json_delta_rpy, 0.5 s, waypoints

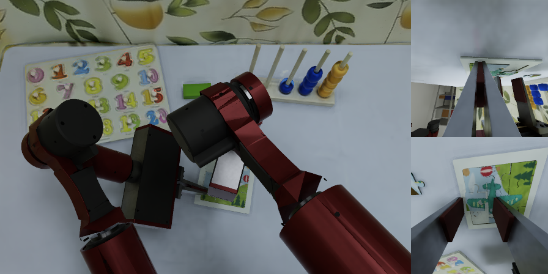R 501 40 28, 1 0 -100, -95 31 -1, 39. L 455 98 21, -9 -71 -70, 99 -13 1, 0. Camera 327 106 655, 35 -4 -94, -4 -100 3

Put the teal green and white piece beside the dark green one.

{"right": {"position": {"x": 4.0, "y": -0.2, "z": -4.0}, "rotation": {"roll": -0.3, "pitch": -0.2, "yaw": -0.1}, "grip": 0.41}, "left": {"position": {"x": 0.6, "y": 0.0, "z": 0.3}, "rotation": {"roll": 0.4, "pitch": 0.5, "yaw": 0.5}}}
